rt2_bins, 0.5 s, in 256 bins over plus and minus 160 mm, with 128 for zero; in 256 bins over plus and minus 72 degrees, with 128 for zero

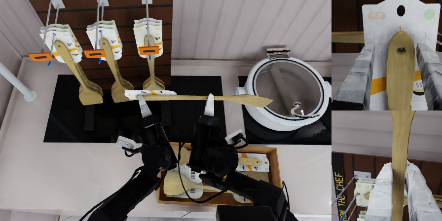R 398 44 414, 97 -20 13, 12 -2 -99, 16. L 389 241 402, 90 42 11, -14 3 99, 42. Camera 72 161 1042, 42 2 -91, 3 -100 0

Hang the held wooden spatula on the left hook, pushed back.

0 128 128 127 127 128 128 255 129 128 129 128 128 128 255
